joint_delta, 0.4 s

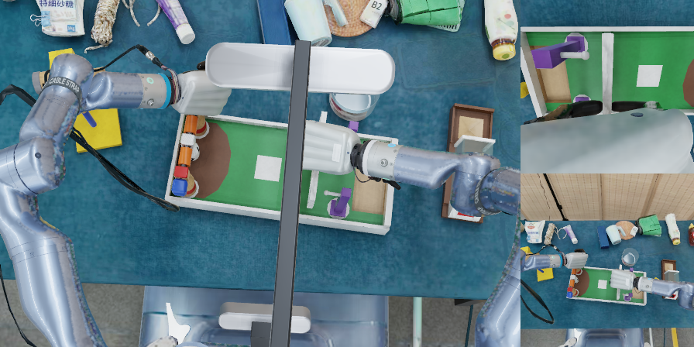R joints 70 -63 -1 -88 -117 43 0, 389 -75 145, 9 0 -100, 9 100 0, 9, tips -4 99 109, -22 106 140, -25 79 89, -39 79 74, -58 82 68. L joints -75 -77 11 -45 135 55 3, 533 151 132, 52 26 -81, -8 -93 -35, 28, tips 3 95 121, 24 118 144, 24 77 86, 39 75 74, 56 75 66. Camera 32 7 1244, 28 2 -96, 6 -100 0

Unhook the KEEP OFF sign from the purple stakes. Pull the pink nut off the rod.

R505642516359530487497491t500500501i500501500 L470478431391439389574472t500500500i500500500
